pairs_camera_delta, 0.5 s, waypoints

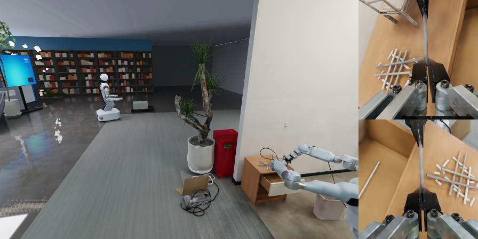R 1072 493 1832, -73 65 21, -43 -68 60, 3. L 1006 505 1798, 41 30 86, 38 80 -46, 3. Camera 1481, 0 -95 -32

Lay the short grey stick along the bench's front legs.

R: position x=+17 y=+4 z=+3 rotation rx=-2.1 ry=+3.6 rz=+3.2 grip=-3 | L: position x=+13 y=-1 z=+8 rotation rx=-2.2 ry=+3.7 rz=+3.0 grip=-3
